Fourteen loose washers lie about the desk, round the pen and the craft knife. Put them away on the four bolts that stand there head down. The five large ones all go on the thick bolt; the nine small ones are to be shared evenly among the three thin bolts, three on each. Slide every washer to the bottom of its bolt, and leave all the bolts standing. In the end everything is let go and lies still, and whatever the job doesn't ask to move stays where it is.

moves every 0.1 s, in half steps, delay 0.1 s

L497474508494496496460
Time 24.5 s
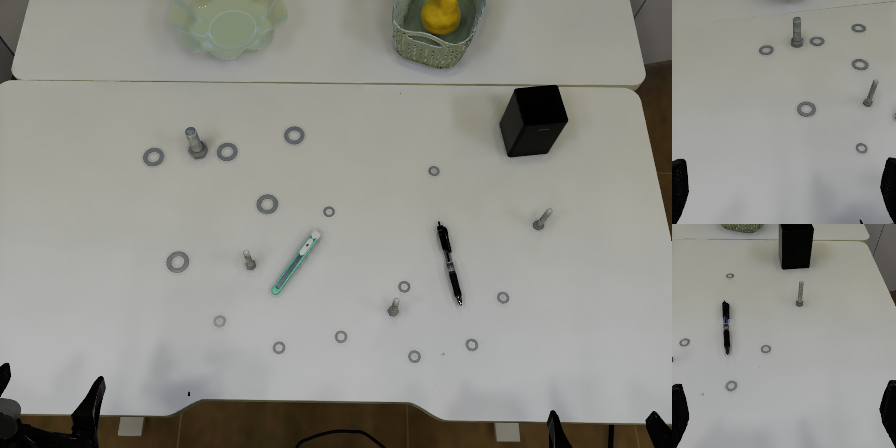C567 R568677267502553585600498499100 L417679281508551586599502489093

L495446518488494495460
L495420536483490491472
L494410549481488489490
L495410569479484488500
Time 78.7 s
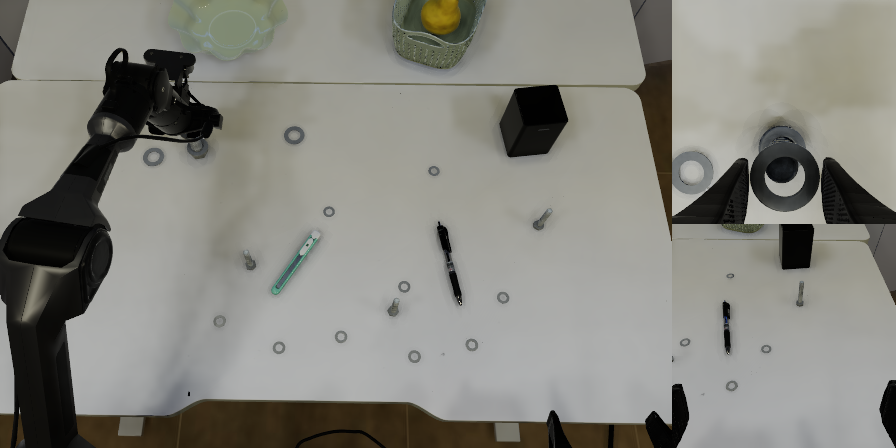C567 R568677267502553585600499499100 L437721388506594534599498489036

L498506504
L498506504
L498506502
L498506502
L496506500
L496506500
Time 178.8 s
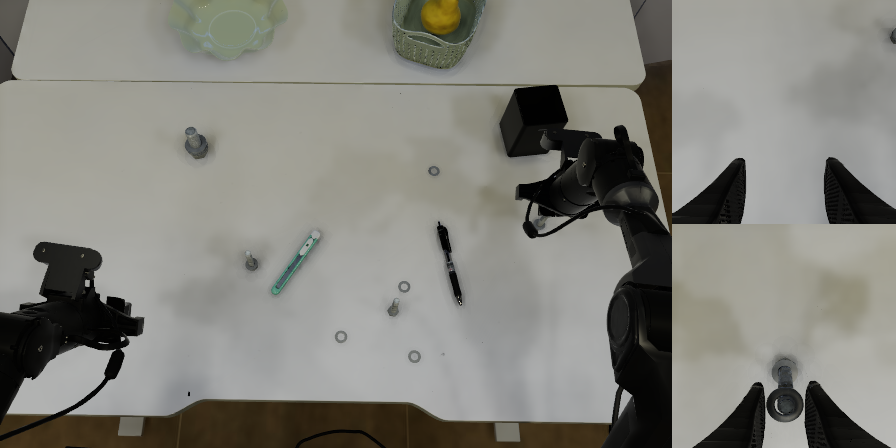C567 R581723352501599515599501489019 L423701306507590543599498489039

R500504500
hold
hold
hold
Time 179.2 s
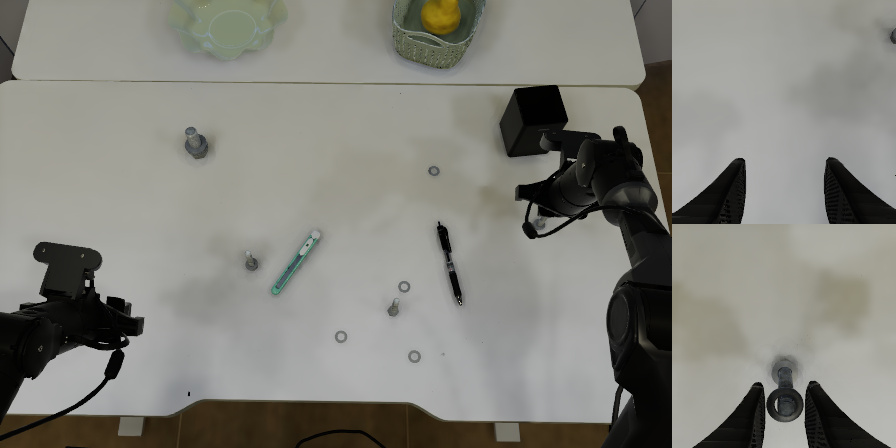C567 R581723352501599515599501489019 L423701306507590543599498489039

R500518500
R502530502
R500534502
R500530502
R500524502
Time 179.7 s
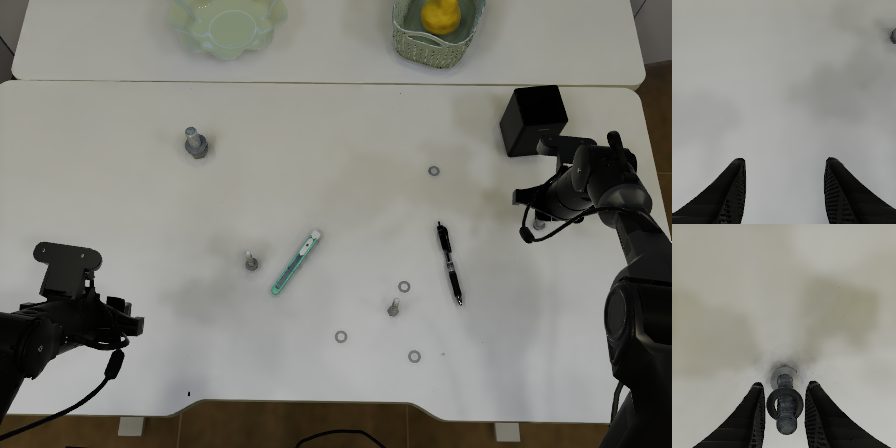C567 R581728352501599515599501489019 L423701306507590543599498489039

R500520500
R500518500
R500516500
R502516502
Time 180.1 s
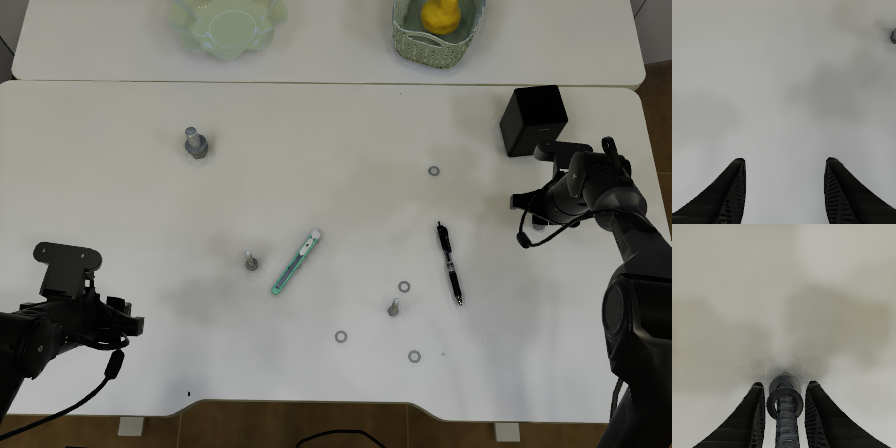C567 R581731352501599515599501489019 L423701306507590543599498489039

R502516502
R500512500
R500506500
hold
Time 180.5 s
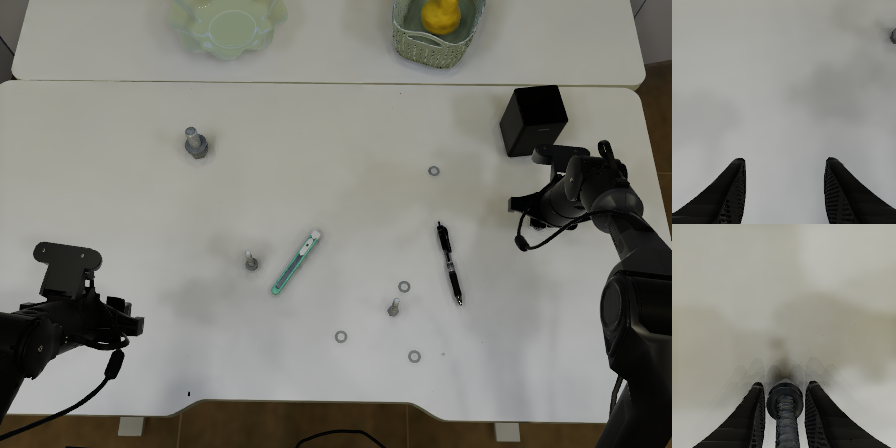C567 R581734352501599515599501489019 L423701306507590543599498489039

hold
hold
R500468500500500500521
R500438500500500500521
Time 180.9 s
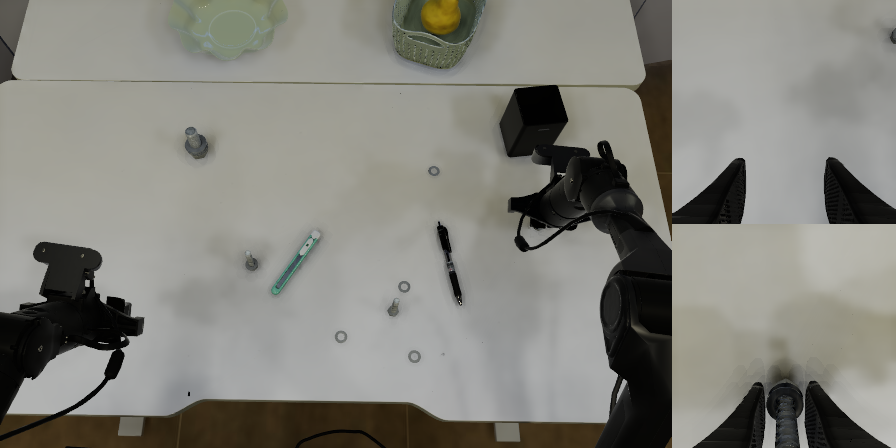C567 R581734352501599515599501489028 L423701306507590543599498489039

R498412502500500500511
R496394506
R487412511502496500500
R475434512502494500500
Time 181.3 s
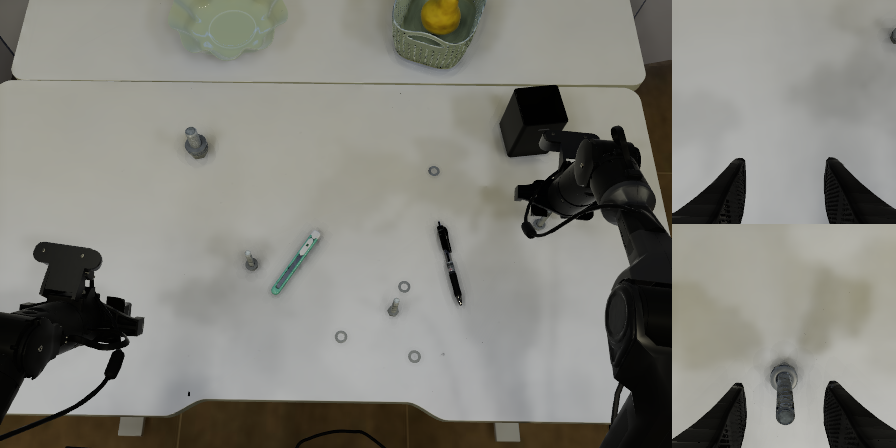C567 R581720353501599515599500489039 L423701306507590543599498489039

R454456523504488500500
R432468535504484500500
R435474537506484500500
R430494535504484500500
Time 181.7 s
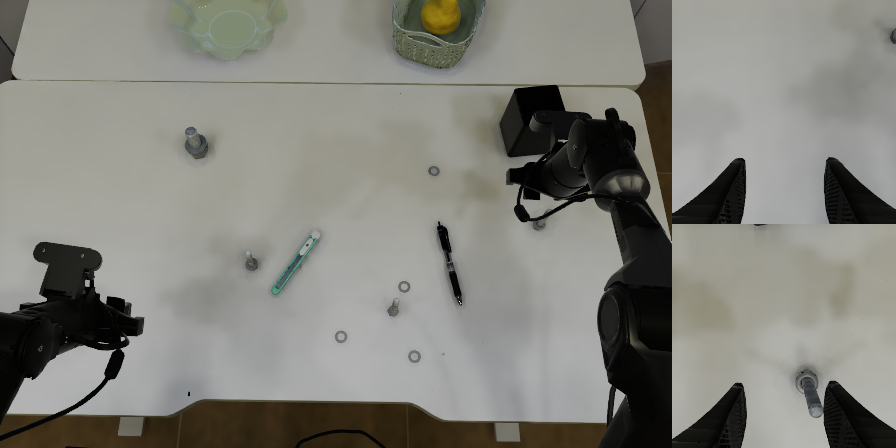C567 R572716358500598518600500497039 L423701306507590543599498489039

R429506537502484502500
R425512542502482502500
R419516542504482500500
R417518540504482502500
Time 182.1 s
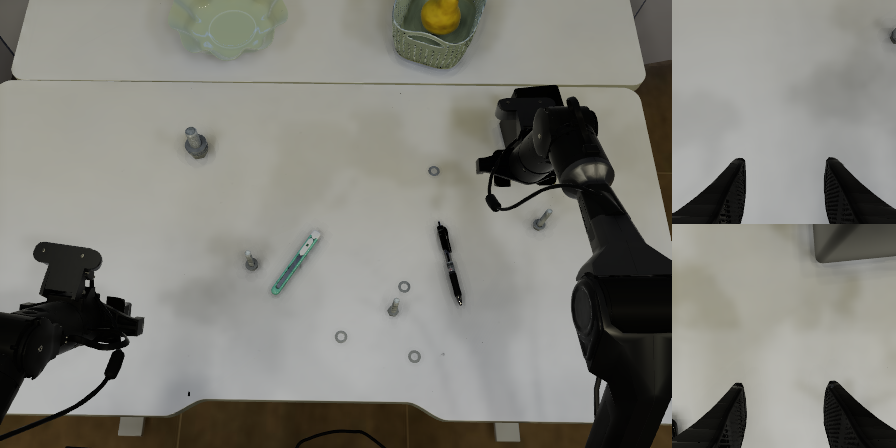C567 R560719365498598520600500506039 L423701306507590543599498489039

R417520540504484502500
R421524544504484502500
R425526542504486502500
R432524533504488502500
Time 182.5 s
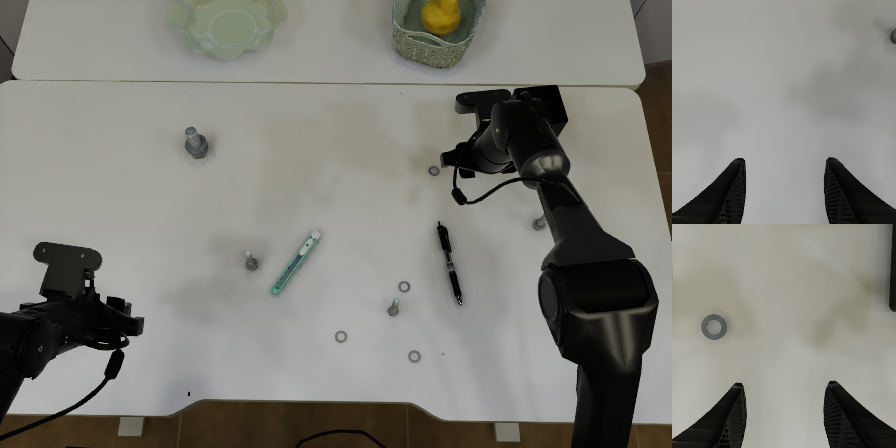C567 R550723372497597522599500514039 L423701306507590543599498489039

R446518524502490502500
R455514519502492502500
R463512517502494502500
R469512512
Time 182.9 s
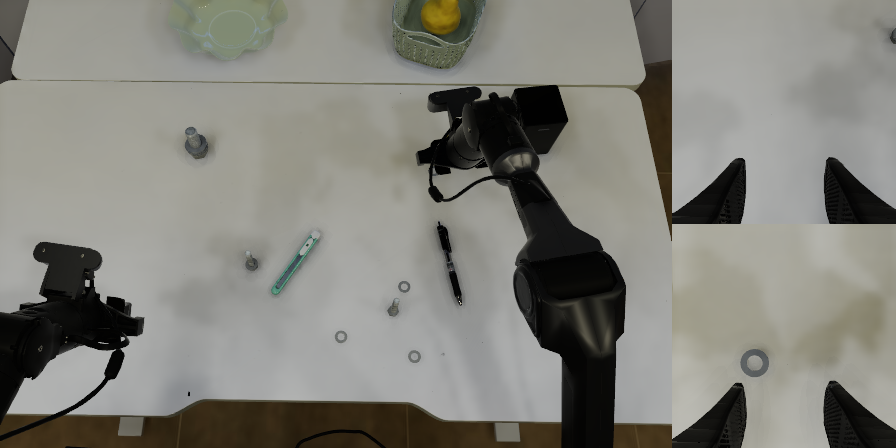C567 R543728376495597524598500518039 L423701306507590543599498489039

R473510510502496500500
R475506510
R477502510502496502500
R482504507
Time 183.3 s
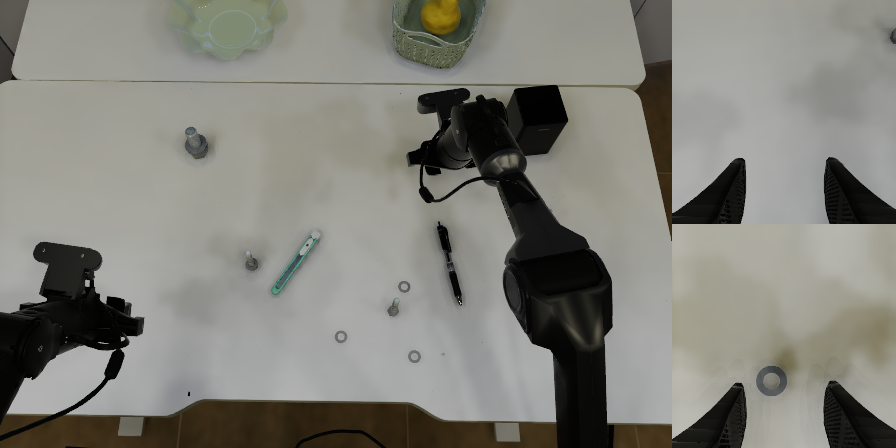C567 R540731377495597524598500519039 L423701306507590543599498489039

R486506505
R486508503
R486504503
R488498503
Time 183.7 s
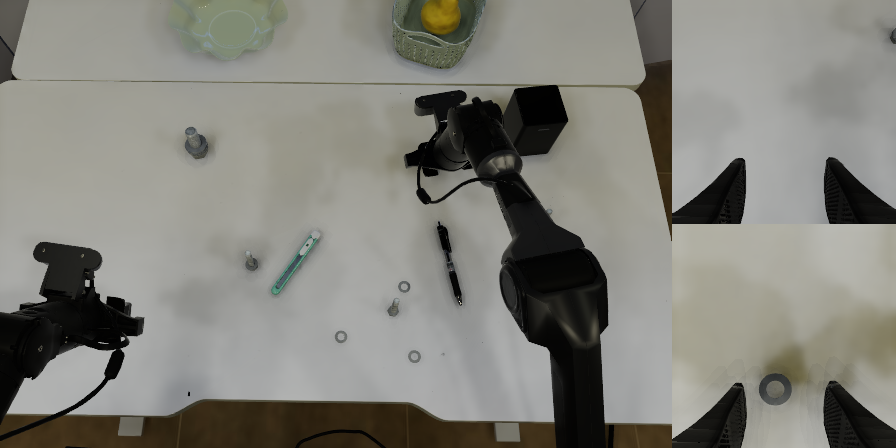C567 R540733377495597524598500520039 L423701306507590543599498489039

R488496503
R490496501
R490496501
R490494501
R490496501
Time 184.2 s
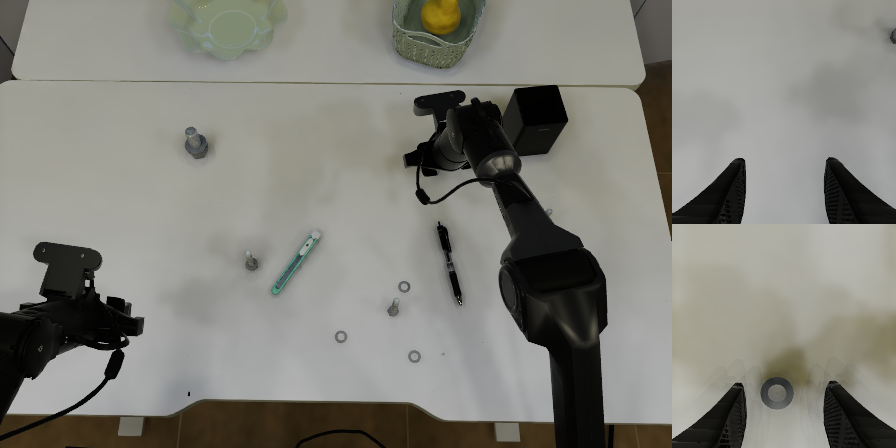C567 R539733377495597524598500520039 L423701306507590543599498489039

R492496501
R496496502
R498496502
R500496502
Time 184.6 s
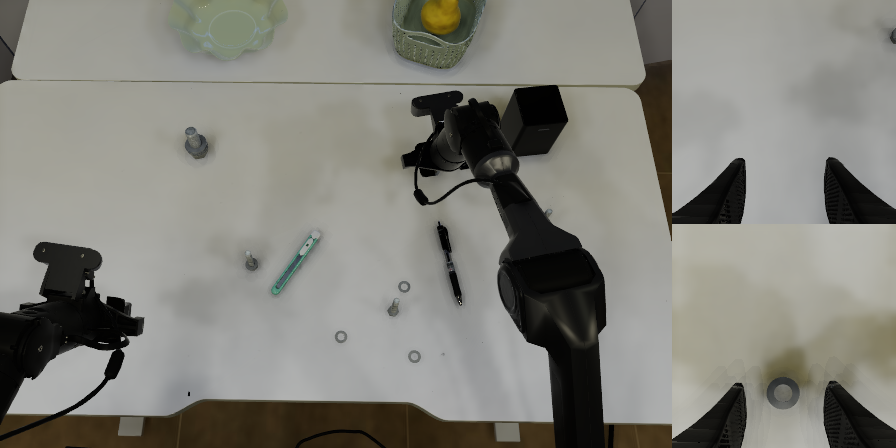C567 R538733377494597524598501520039 L423701306507590543599498489039

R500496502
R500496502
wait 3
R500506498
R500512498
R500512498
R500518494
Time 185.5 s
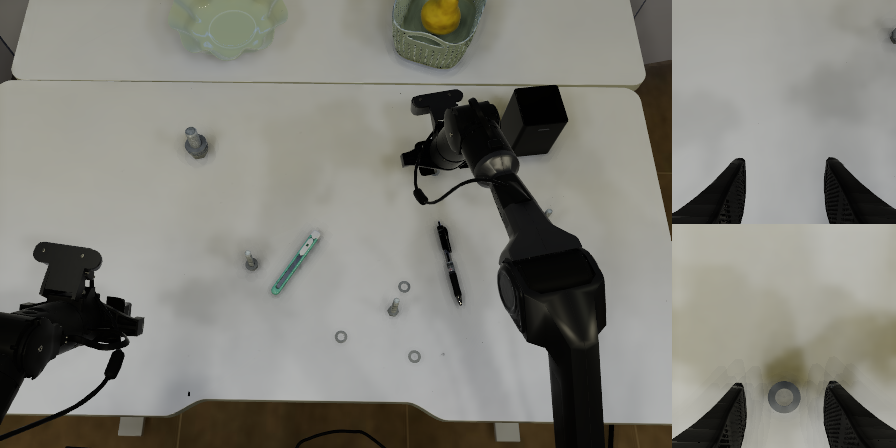C567 R538733378494597525598501520039 L423701306507590543599498489039

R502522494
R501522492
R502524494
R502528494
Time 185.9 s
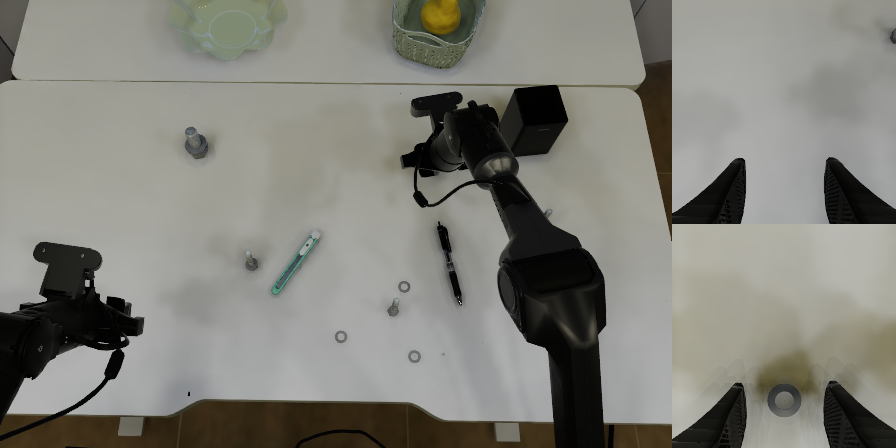C567 R538734378494596526598501520039 L423701306507590543599498489039

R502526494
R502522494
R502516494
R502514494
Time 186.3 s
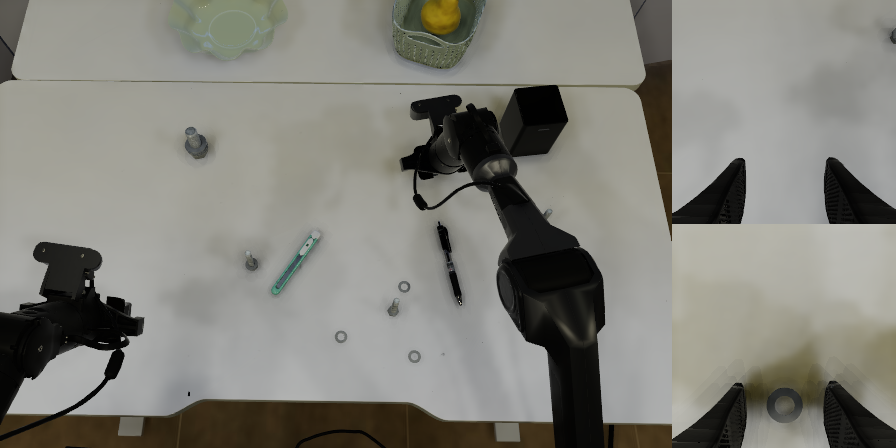C567 R538736378494596526598501520039 L423701306507590543599498489039

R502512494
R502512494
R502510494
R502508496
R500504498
